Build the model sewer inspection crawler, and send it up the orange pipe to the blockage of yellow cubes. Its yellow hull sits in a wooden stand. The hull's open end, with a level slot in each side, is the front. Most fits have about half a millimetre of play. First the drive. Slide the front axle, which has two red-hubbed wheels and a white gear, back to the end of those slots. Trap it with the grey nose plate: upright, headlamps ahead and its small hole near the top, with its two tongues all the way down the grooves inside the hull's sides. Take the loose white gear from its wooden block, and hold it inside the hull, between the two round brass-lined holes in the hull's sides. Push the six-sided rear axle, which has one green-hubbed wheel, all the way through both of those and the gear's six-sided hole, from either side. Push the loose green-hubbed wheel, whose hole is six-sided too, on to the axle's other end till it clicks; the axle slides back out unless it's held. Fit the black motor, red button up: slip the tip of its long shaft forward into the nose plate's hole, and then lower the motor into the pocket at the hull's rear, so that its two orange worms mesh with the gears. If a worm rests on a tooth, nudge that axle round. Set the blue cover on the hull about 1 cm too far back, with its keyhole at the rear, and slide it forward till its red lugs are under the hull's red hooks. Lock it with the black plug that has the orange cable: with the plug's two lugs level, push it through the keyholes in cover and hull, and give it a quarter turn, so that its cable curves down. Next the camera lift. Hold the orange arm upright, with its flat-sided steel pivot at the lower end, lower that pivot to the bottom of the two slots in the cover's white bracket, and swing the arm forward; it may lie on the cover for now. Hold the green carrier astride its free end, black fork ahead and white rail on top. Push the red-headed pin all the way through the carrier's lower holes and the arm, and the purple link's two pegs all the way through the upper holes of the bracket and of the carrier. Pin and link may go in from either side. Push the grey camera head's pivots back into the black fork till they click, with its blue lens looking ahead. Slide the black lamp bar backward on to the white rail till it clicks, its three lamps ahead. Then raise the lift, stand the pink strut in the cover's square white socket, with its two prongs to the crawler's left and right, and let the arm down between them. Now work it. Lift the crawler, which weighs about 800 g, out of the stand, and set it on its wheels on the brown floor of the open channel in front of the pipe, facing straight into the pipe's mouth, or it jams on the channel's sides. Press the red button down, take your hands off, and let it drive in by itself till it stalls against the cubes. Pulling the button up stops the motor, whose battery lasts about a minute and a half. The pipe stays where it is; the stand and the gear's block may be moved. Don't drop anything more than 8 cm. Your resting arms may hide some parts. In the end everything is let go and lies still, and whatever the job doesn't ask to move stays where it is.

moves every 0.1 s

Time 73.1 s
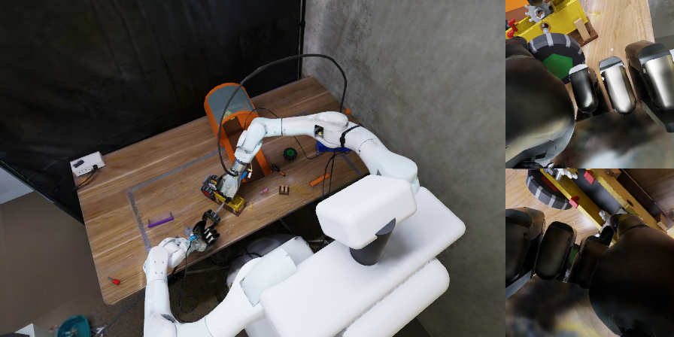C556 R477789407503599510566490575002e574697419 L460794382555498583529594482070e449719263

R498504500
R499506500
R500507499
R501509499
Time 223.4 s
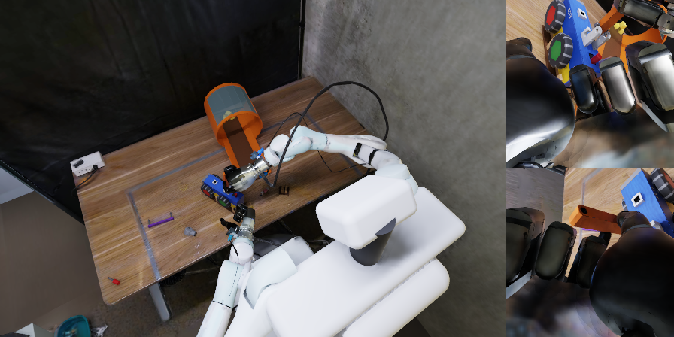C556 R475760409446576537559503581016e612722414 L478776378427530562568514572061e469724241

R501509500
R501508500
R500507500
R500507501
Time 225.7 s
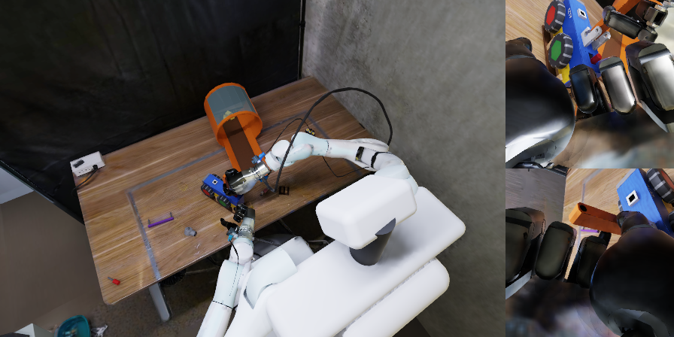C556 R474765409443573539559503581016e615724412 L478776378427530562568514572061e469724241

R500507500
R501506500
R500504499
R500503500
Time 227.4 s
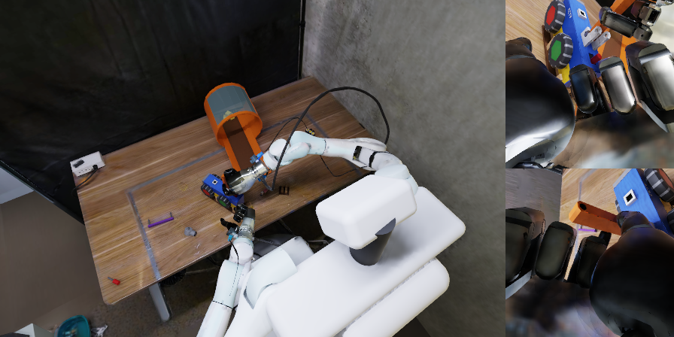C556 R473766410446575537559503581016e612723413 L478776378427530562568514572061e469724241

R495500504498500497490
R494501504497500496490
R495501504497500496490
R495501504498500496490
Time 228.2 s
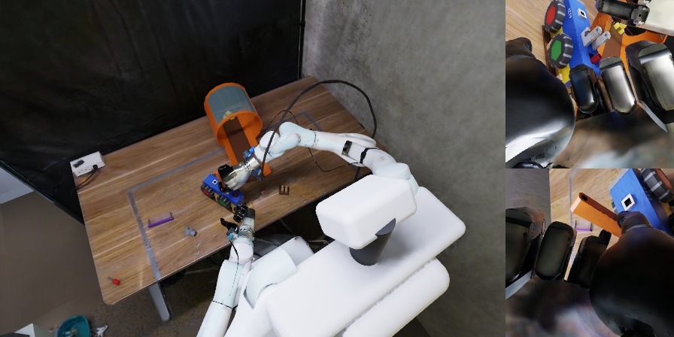C556 R469767413453583531560503580016e602720415 L478776378427530562568514572061e469724241

R495502503498500496490
R495503503498500496490
R495503504497500496490
R495503503498500497490
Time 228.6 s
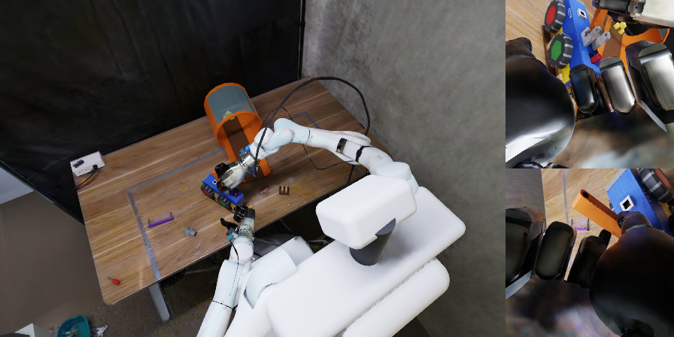C556 R468769414458586528560503580016e597718416 L478776378427530562568514572061e469724241

R496504503498500496490
R495504503497500496490
R496503503498500496490
R496504503498500496490
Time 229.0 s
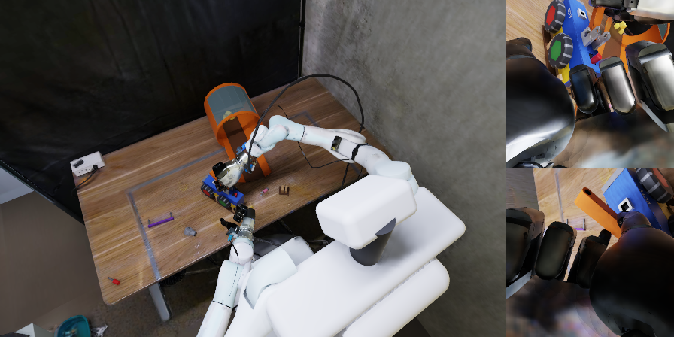C556 R466770415462589525560503580016e592716417 L478776378427530562568514572061e469724241

R496505503497500496490
R496504503498500497490
R497504503498500497490
R497505503497500496490
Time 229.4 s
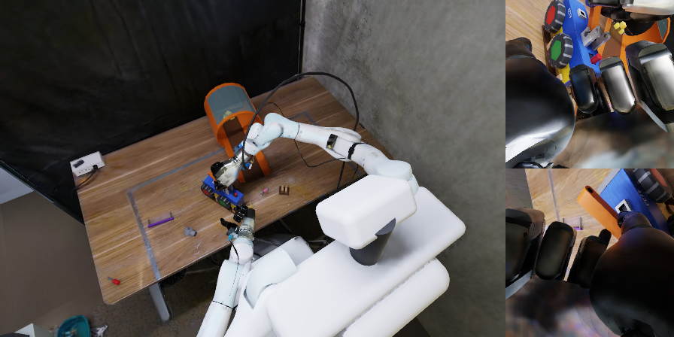C556 R465772416466591522560503580016e588714417 L478776378427530562568514572061e469724241

R497505503498500496490
R497506502498500496490e488488503
R497506502498500496490e487486503
R498505503498499496490
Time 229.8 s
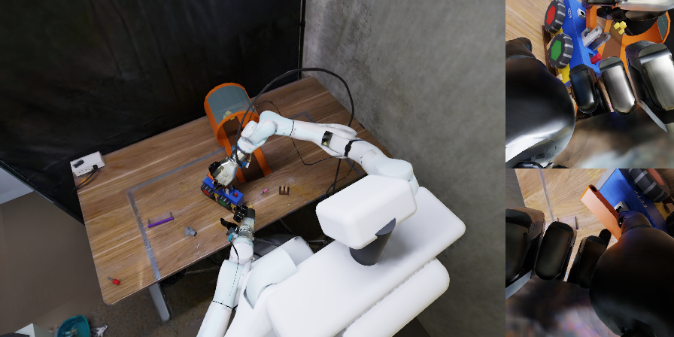C556 R464774417472594518560503580016e582710418 L478776378427530562568514572061e469724241

R498505502498499496490
R498506502498500496490
R498506502498500497490
R498506502498500496490
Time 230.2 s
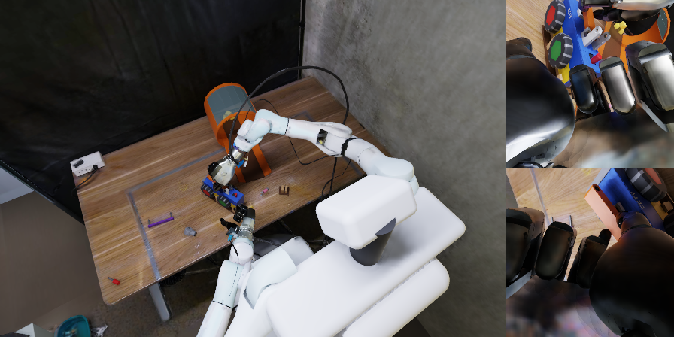C556 R463777417476596514560503580015e577707417 L478776378427530562568514572061e469724241

R498506502498500496490
R498505501498500497490
R499502501
R499502501
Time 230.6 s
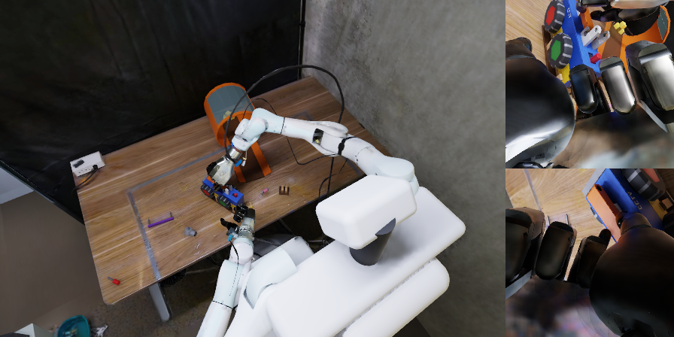C556 R463778417479597511560503580015e574705416 L478776378427530562568514572061e469724241

R500502502
R500502502e500496502
R500502502
R501502503
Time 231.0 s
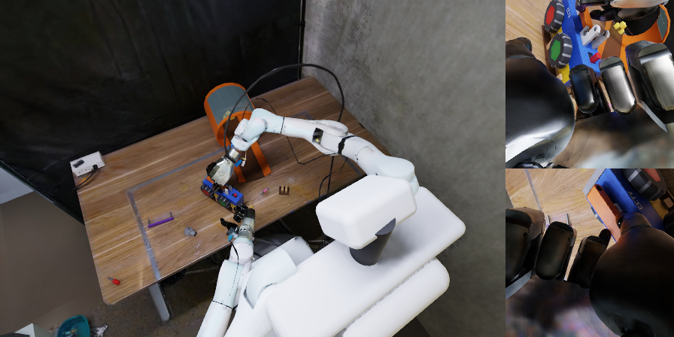C556 R462778417479597511560503580014e574704417 L478776378427530562568514572061e469724241

R501502503
R501502503
R501501501
R500500500
R500501500500500500519
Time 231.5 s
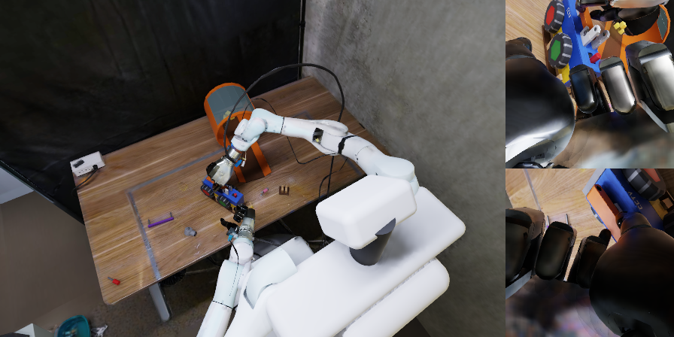C556 R462778417480597512560503580014e574704417 L478776378427530562568514572061e469724241

R500501501500500500519
R500501501500500500513
hold
hold
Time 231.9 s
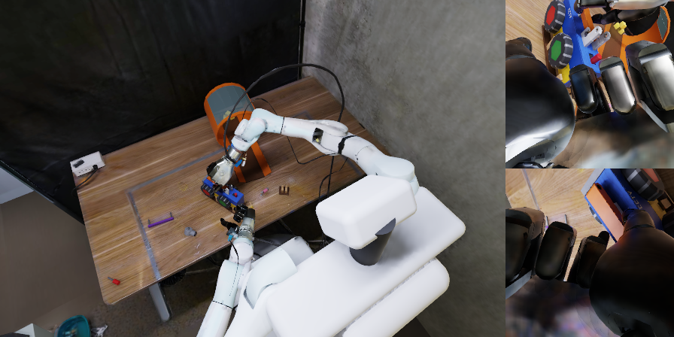C556 R463779417480597512560503580027e574704417 L478776378427530562568514572061e469724241

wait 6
R500479499
R500460499499500501500
R497448497493502512514
R498451497488505521514
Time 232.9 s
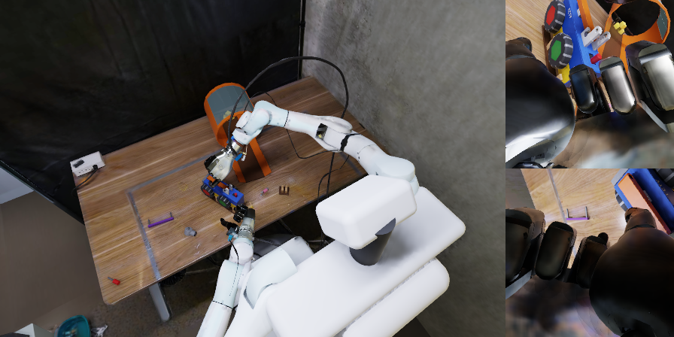C556 R461763414469595506560515579037e579704419 L478776378427530562568514572061e469724241

R507469500485508523507e562531506
R511481501483510523500e562536497
R516485505482512522500
R520485508481513521500
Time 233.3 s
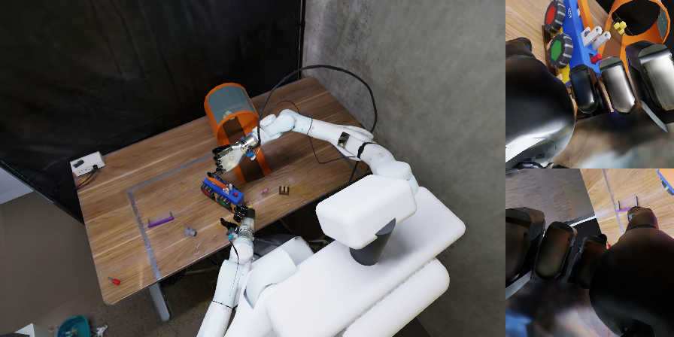C556 R463750415439579492558552563040e601717417 L478776378427530562568514572061e469724241

R523484515481515520500
R525485519481516519500
R530487525480517518500
R533489528480518517500
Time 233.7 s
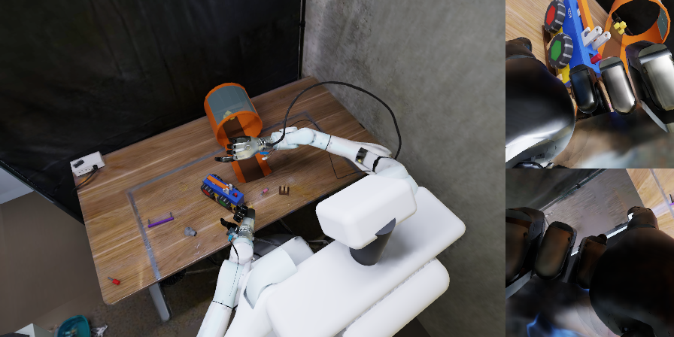C556 R470741422419558489550578537040e618727409 L478776378427530562568514572061e469724241

R538493534480519515500
R541495535480519514500
R546500539479520512500
R549502540479520512500
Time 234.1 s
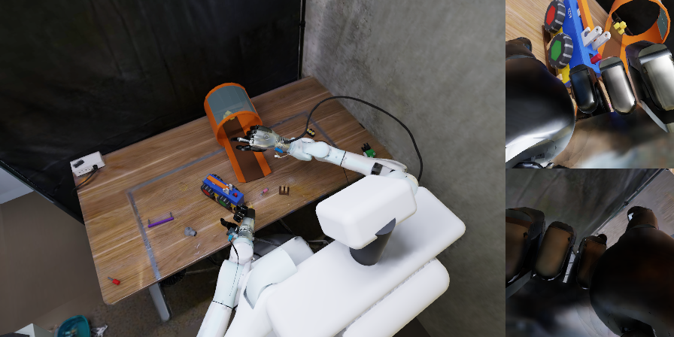C556 R485735437407536500536593501040e632735396 L478776378427530562568514572061e469724241

R553508541479521511500
R555511541479521510500
R556515539480520508500
R557516537481520507500
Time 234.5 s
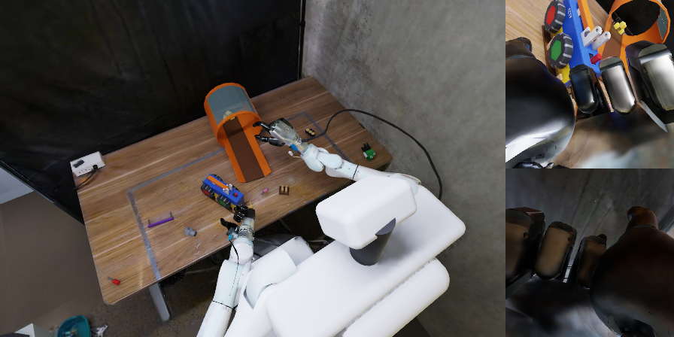C556 R509738457405523522514592463040e643739382 L478776378427530562568514572061e469724241

R558519535481519507500
R559521532481518507500
R560524530482518506500
R560524527483518505500
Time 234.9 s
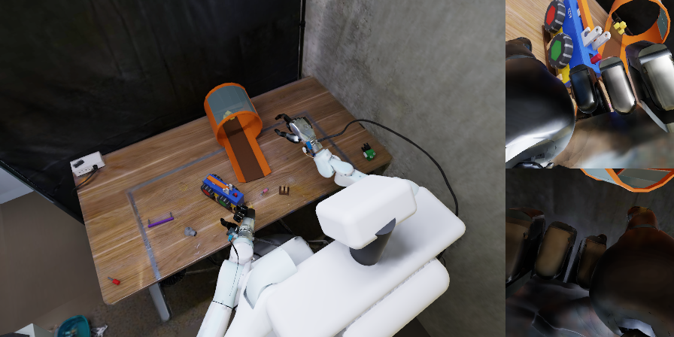C556 R532745471411522541493580440040e650740370 L478776378427530562568514572061e469724241

R561526524483518505500
R561526522483518505500
R562528519483518505500e511499474
R563527516483517505500e511498476
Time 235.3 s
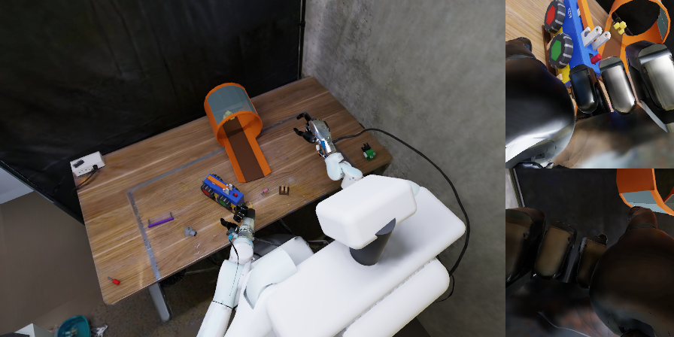C556 R554755479420527554473565429040e653741360 L478776378427530562568514572061e469724241

R563527512484516504500
R564527511484517504500
R564528507484517504500
R564527505485517504500
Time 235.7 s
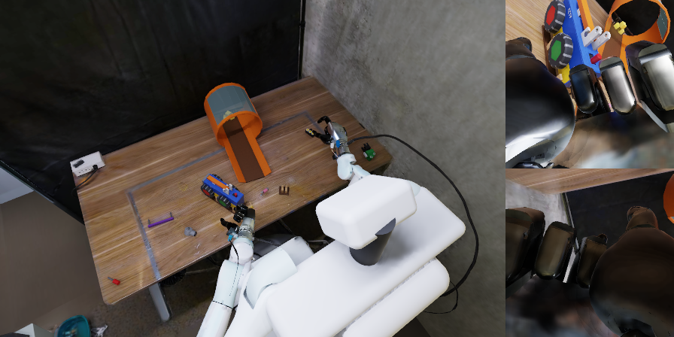C556 R582767483434537565450543425040e655740350 L478776378427530562568514572061e469724241

R564526502486517503500
R565526499485517503500
R564525496485517504500
R565523494486517504500
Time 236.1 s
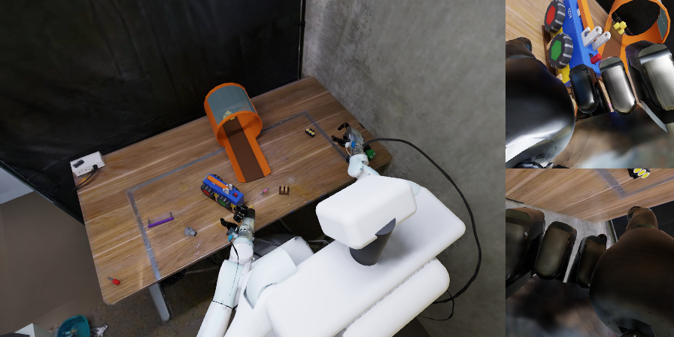C556 R605777483447548570433527431040e655741344 L478776378427530562568514572061e469724241

R565522491487517504500
R565521490487517503500
R564520487487517503500
R564517485487517503500
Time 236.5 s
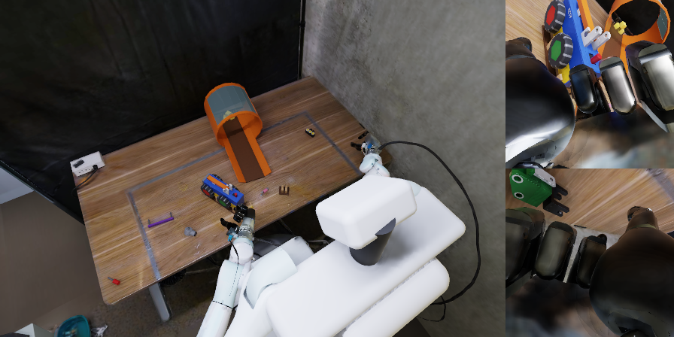C556 R633788477463561570416510447040e655741340 L478776378427530562568514572061e469724241

R559515484488516503500
R553512485490515503500
R537514495493512502500
R526518504495509502500
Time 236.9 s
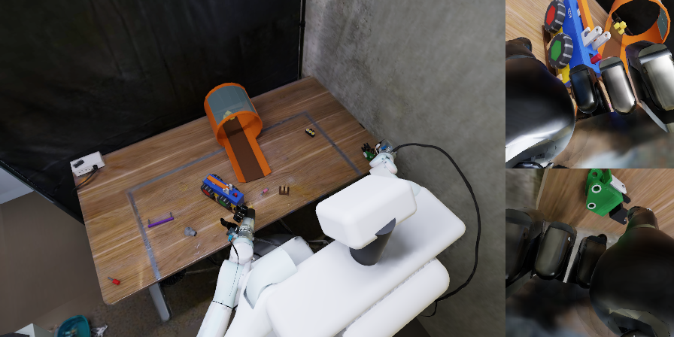C556 R652795472474570567407502463040e654742341 L478776378427530562568514572061e469724241

R510512506497504502500
R502504504
R499499503
hold
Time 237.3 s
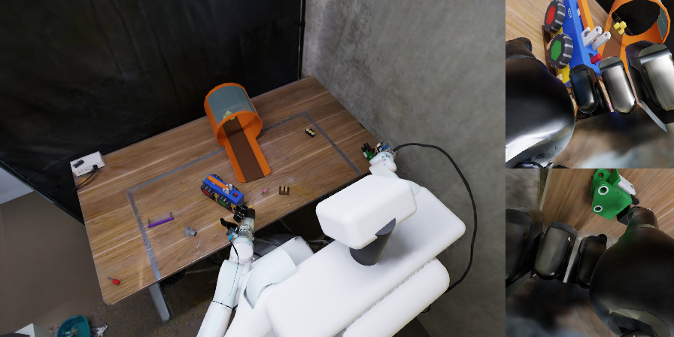C556 R654797473475570567406500465040e653743344 L478776378427530562568514572061e469724241

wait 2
R497506507
R495511512
R494510512
R494508510500500500496
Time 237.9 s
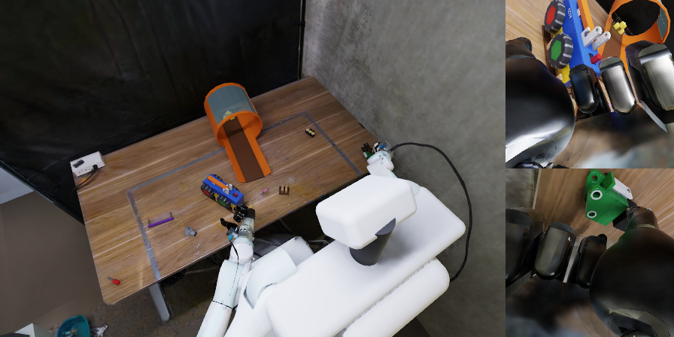C556 R653801476475571566406499465040e651744347 L478776378427530562568514572061e469724241

R496507509
R496506508
R497504507
R498502505
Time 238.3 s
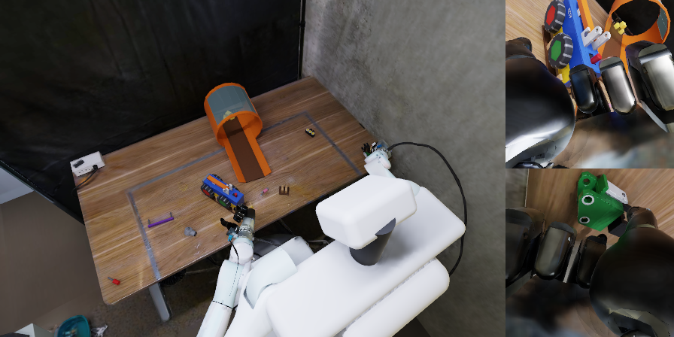C556 R651803479475571566406499466039e650745349 L478776378427530562568514572061e469724241

R498503505501500499494
R498504506501500499494
R497506505
R498503503
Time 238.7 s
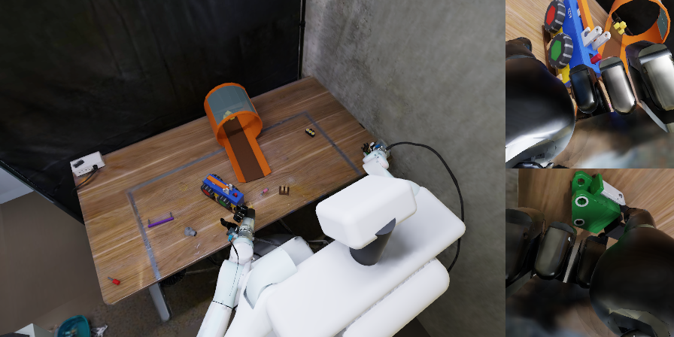C556 R651805480476571567406500466032e648746351 L478776378427530562568514572061e469724241

R499501502500500500469
R499500501500500500469
R499500500500500500483
R499500500500500500483
R499500500500500500483
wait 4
